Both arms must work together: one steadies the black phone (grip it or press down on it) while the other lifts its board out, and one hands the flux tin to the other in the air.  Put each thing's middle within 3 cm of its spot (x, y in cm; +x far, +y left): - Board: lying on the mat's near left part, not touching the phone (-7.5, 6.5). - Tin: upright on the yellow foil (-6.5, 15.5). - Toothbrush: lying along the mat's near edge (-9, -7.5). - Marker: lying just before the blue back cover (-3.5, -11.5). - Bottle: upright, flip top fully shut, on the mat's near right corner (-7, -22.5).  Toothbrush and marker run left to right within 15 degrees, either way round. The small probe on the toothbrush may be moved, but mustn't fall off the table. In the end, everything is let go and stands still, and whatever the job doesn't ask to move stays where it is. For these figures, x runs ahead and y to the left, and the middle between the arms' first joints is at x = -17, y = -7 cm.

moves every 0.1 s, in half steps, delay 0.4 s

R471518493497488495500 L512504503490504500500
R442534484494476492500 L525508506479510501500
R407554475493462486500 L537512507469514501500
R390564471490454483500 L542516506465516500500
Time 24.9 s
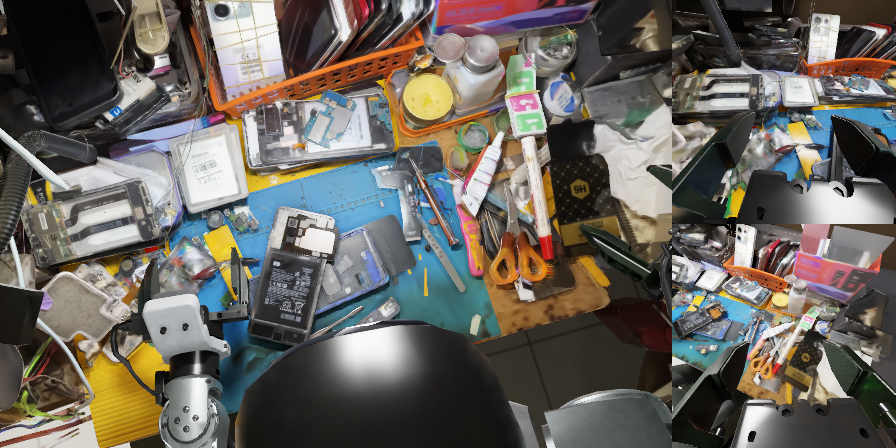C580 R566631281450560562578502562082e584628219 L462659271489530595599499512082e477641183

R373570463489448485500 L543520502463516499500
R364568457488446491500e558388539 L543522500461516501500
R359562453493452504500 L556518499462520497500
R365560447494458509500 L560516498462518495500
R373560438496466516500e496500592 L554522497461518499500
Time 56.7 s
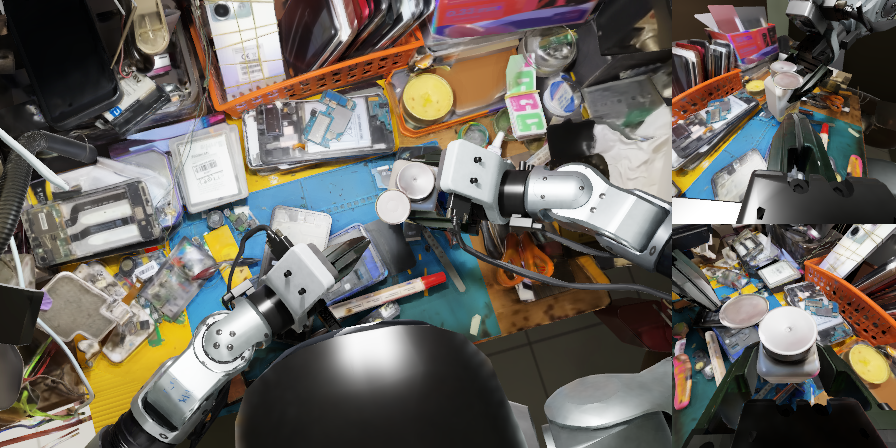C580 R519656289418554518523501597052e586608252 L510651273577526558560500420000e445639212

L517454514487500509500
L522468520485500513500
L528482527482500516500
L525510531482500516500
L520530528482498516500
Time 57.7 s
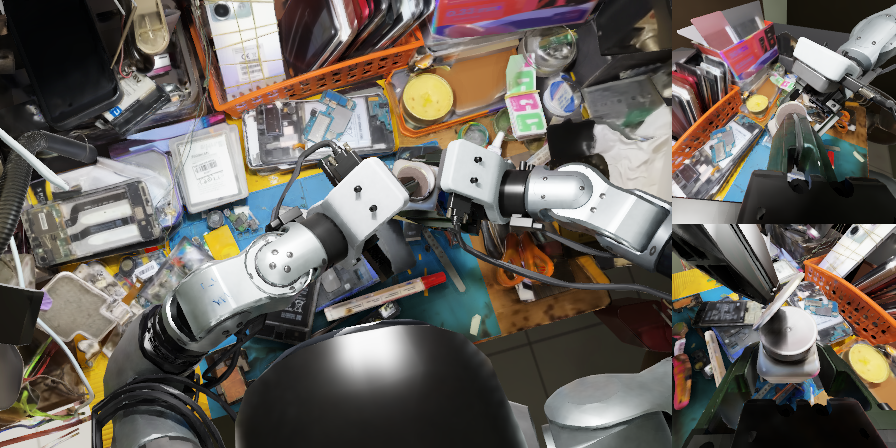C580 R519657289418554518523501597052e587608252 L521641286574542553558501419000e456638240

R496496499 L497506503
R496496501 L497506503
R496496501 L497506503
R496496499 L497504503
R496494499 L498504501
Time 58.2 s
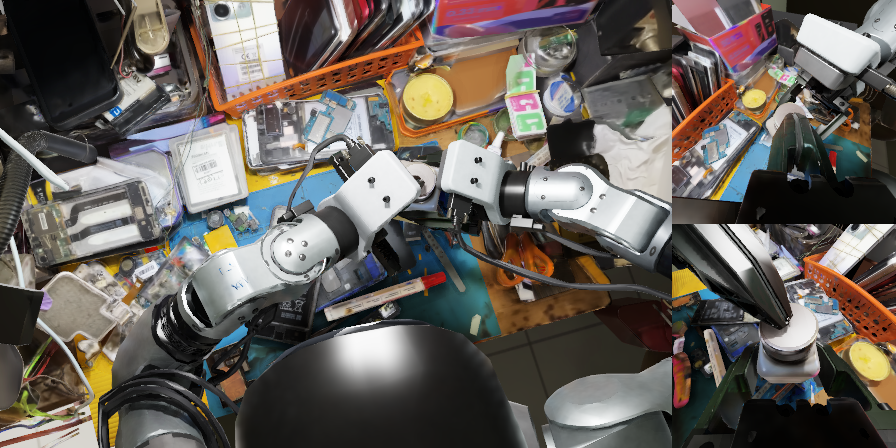C580 R519657289419555519523501597052e587608252 L523645287572546551558500419000e458638242

R498496500
R498496500
R498496500
R516496467502488500490 L474494481500500502514
R533498434502476500490 L447484463500500502506
R551498399502464500490 L418502439500502500515
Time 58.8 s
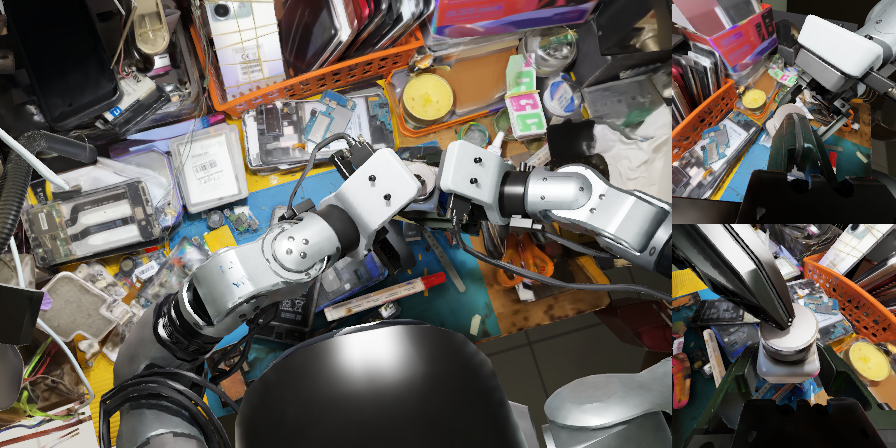C580 R519657289419555519523501597052e587608251 L523645287572546551558499419000e457638241

R561498383502458500490 L410512429503502497511
R569510375500458498490 L417522426505504495540
R567510376500458500490 L424524430509502498535
R553532408499472498490 L440524440510502500540
R538548435497484495490 L454520452512502501534
R525558465497496495490 L480500481515504499521
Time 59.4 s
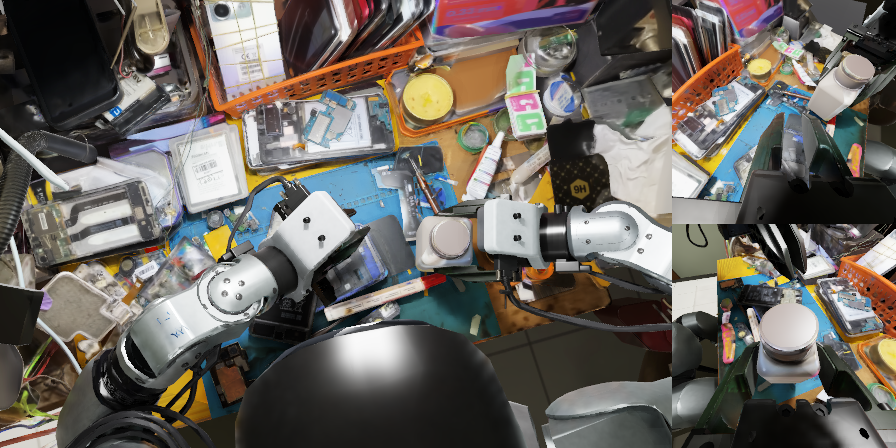C580 R528656271416554501501501600052e590601246 L505652276568554549560496420024e446636227

R525562475494500490490 L496488499513504499507
R520548484494502490490 L505482505509504496500
R520532486495502488490 L506488501505502497500e493490502
R517522490494504490524 L504490499e493490502
R515518489492504492524 L507492498
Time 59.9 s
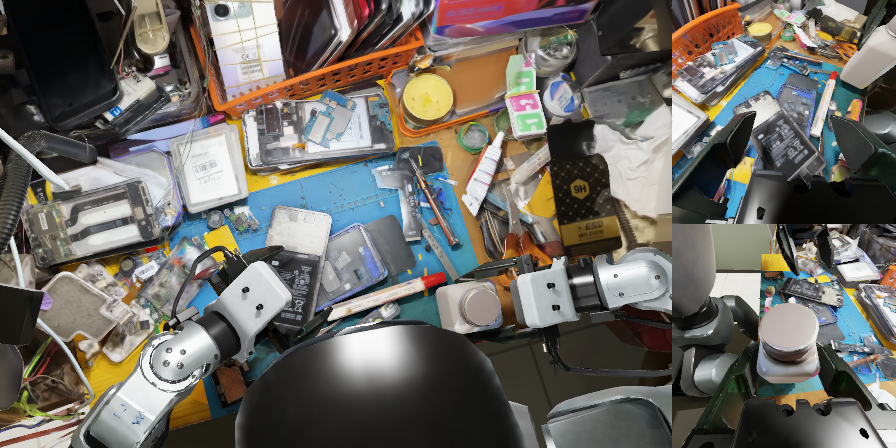C580 R534660256415551486482498598052e591601242 L493660264566556550562497421081e438628203

R515518489492504492517 L509492498
R515520489492504490500 L506494499
R514518493494504492500 L504496499
R510512494495504495500 L502496499
R507506498
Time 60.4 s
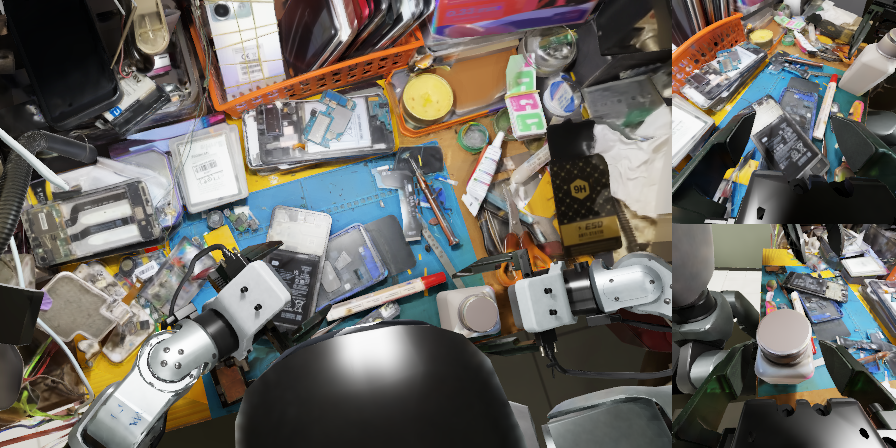C580 R535664255415551486482497598075e591604242 L493659264567554551561500421081e437627204

hold
hold
hold
hold
R528480505
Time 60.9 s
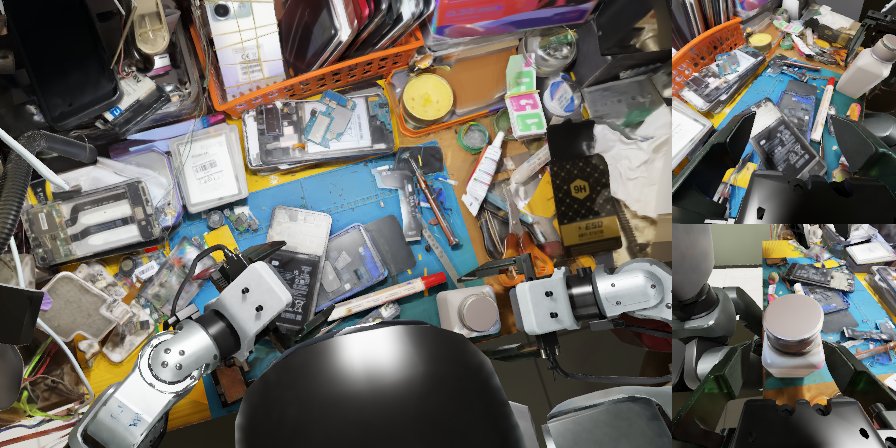C580 R537666254417554486484501599076e591604241 L493658264568553551560500420081e437627204

R554460507
R572444534501506502500
R571438563505514505500
R544458605505532503500
R519478632504546501500
R497494647502554500500
R490504650500556500500
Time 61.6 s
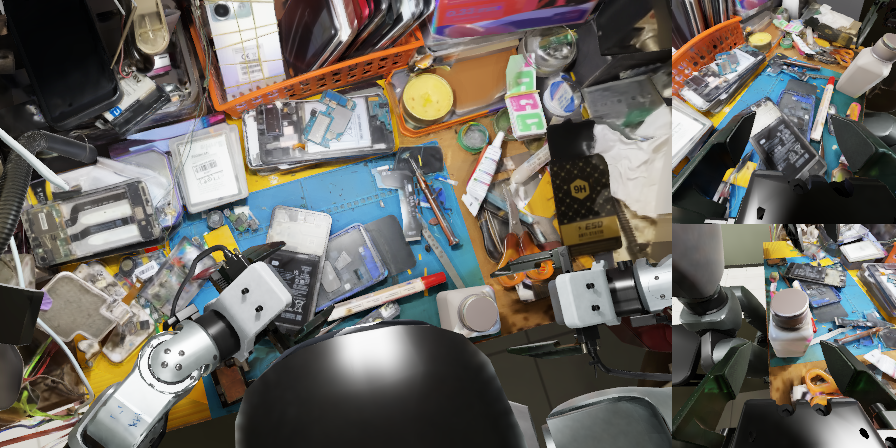C580 R547660256417555487486503599076e591599242 L493658264568553551560500420081e437627204

R477512647500556500500
R469518645500558498500
R456524638501560496500
R447528633501558496500
R449526615500552498500
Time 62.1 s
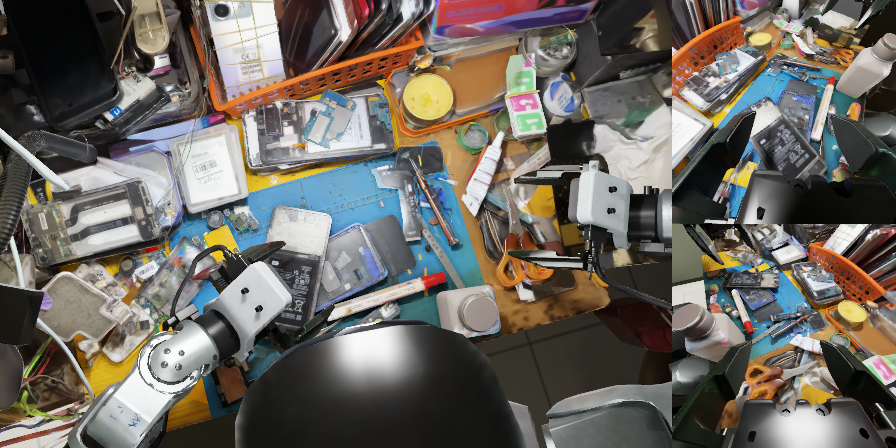C580 R549656281416553512516502599076e590600244 L493658264568553551560500420081e437627204

R459522601501544496500e460560538
R484512564501528494500
R497494538505514495500
R506480524509504498500
R498478518508500502500
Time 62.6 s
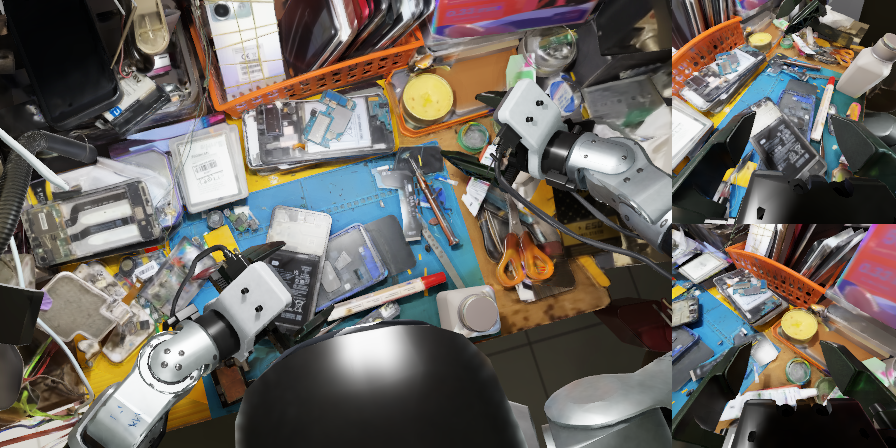C580 R536663312430553548558503581076e585613252 L493658264568553551560500420081e437627204

R496478517508500502500
R496478517508500502500
R497484514506500501500
R496490507
R497494503
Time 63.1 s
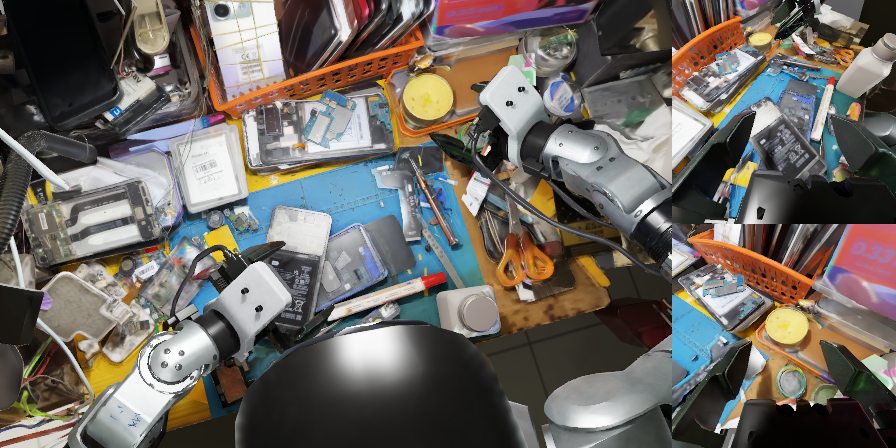C580 R536666317437556553565503576076e582617254 L493658264568553551560500420081e437627204

hold
hold
hold
hold
hold
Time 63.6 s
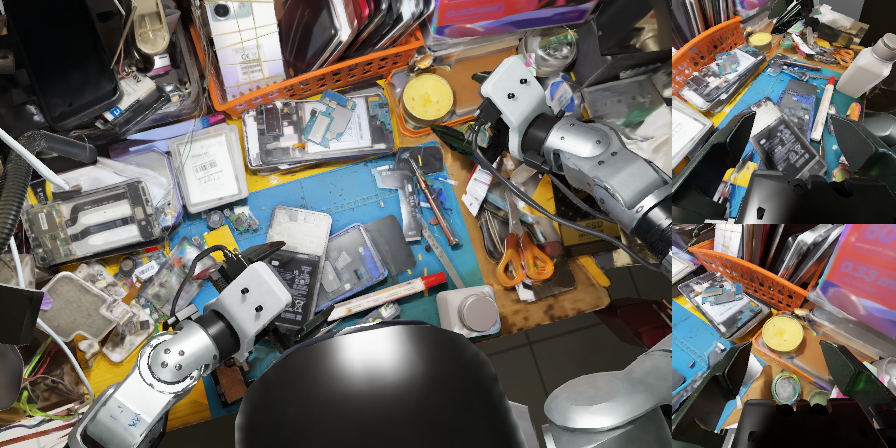C580 R535664318436554555566501575076e582617255 L493658264568553551560500420081e437627204

hold
R487520509
R474540521
R480552522
R492552515
R502532507
R504516501
R502506499500498498474
R500504498500498498474
